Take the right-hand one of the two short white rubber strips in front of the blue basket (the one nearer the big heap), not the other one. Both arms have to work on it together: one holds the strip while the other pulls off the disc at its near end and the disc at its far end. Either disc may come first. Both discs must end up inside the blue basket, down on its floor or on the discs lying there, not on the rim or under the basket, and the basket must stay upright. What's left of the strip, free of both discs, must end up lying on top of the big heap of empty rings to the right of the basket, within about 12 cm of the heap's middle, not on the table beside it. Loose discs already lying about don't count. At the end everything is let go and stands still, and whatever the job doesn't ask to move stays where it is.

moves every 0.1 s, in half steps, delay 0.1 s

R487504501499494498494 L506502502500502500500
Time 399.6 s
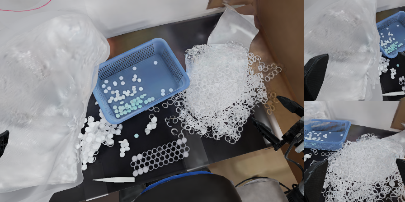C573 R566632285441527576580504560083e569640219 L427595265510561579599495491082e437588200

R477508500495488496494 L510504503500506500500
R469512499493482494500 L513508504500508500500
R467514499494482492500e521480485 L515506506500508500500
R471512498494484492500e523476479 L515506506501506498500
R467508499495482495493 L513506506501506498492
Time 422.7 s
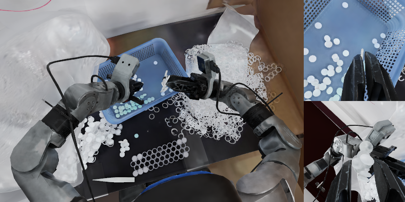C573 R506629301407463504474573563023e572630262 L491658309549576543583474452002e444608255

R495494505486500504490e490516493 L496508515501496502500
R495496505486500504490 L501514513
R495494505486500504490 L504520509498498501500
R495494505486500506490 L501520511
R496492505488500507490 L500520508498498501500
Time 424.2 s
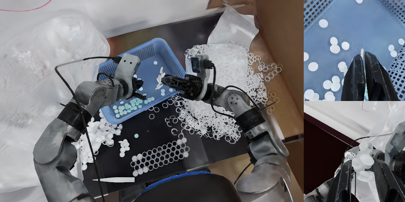C573 R503629303410459515469584544023e568636260 L491667314545578543587474458002e450616257

R496494501 L501510504
R498498501496500501490 L503510505499500502500
R494498498496498501490 L503510505
R494496498493500502490 L503510505
R496494499495500505490 L501508502
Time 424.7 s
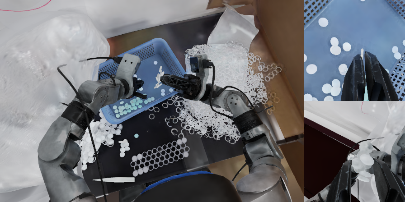C573 R503629304411458517467586539023e566638259 L491669315544579542587473460002e451617258

R496494499e487510494 L502504501
R497494497e488508497
R497498497
hold
R497500497
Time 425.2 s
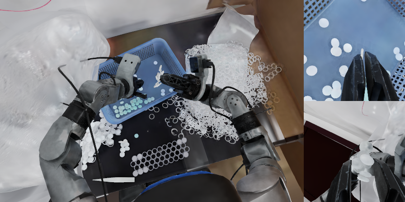C573 R503628304412457519466586538023e564639258 L491670315544579542588473460002e452617259

hold
hold
hold
hold
L502500501500500500516
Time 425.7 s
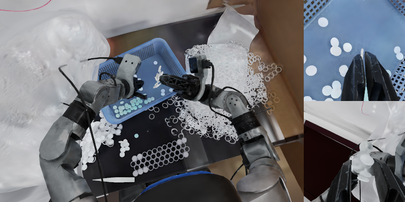C573 R502628304412457518466586538023e564639258 L491670315544579542587474459002e452617259

L502500501500500500516
L499500502500500500511
hold
hold
hold
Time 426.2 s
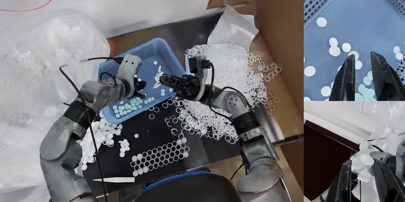C573 R502628304412457518466586538023e564639258 L491670315544580542587473459016e451617258

hold
L488462478513506498500
L476424454527512493500
L488396434536520490500
L506390429539526486500
L518396437539526486500
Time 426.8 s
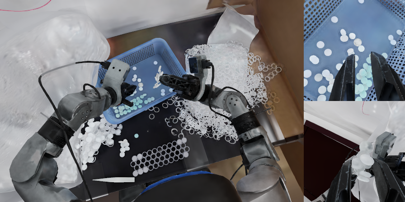C573 R502628304412457518466586538023e564639258 L484659308547572551585480451016e440614248

L517400447541524487500
L536410454543526487500
L529418463545522490500
L541420466545524490500
L537426467542522491500
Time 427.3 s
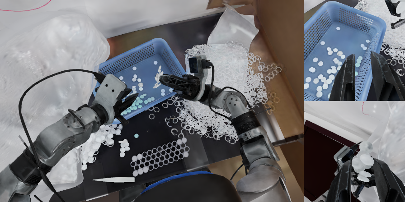C573 R502628304412457518466586538023e564639258 L488639297562551560574490433016e432609234

L535448481531516492500
L527468493521508493500
L520486502511504497500
L513492504509502498500
L512494503507502498500
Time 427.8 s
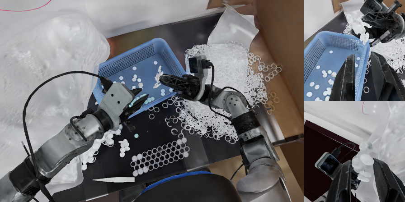C573 R502628304412457518466586538023e564639258 L495630294570536562566500425016e431609231

L512494503507502498500
L512496503507502498500
L510498503
hold
L498504501
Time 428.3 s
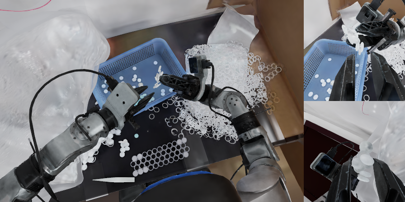C573 R502628304412457518466586538023e564639258 L498628295572532562564503423016e431610233

L496506501
L496504501
L498504501
hold
hold
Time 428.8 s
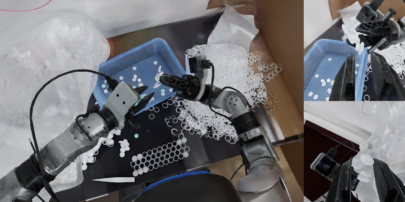C573 R502628304412457518466586538023e564639258 L498629295572532562564503423016e432611234

hold
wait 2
L505506505
L511512512
L513512514
L509512511
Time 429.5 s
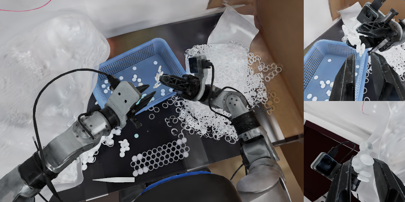C573 R502628304412457518466586538023e564639258 L499630296572531562564503424016e432612235

L506506508
L505504504
hold
hold
hold
